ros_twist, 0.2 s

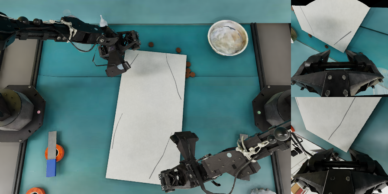R -222 -77 33, -22 39 -90, 17 -89 -42, 61. L 246 70 36, 23 -40 -89, -17 88 -44, 61. Camera -172 3 792, 29 1 -96, 0 -100 -1

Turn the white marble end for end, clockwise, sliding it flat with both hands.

right_twist: {linear: {x: -0.015, y: 0.042, z: 0.003}, angular: {x: 0.07, y: -0.08, z: -0.10}}
right_gripper: {position: 0.061}
left_twist: {linear: {x: 0.012, y: -0.040, z: 0.000}, angular: {x: -0.04, y: 0.07, z: -0.11}}
left_gripper: {position: 0.061}
